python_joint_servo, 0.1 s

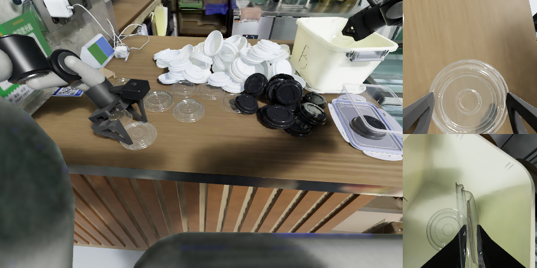R joints -60 44 -27 -68 23 39 -29, 726 -385 158, 80 3 -60, 34 -84 41, 11. L joints -64 81 -65 -109 24 -5 -73, 414 224 28, -12 -48 -87, -97 24 0, 77. Torso joints 697. Base. Camera 64 62 373, 70 0 -72, 1 -100 1
right.servo_j([-1.049, 0.773, -0.478, -1.180, 0.406, 0.679, -0.512])
right.gripper.move(0.011)
left.servo_j([-1.123, 1.409, -1.133, -1.897, 0.416, -0.093, -1.267])
left.gripper.move(0.077)
torso.move(0.697)
base.move(0.000, 0.000, 0.000)

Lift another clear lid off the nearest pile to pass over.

right.servo_j([-1.054, 0.738, -0.468, -1.150, 0.406, 0.696, -0.501])
right.gripper.move(0.048)
left.servo_j([-1.122, 1.407, -1.134, -1.897, 0.416, -0.091, -1.262])
left.gripper.move(0.070)
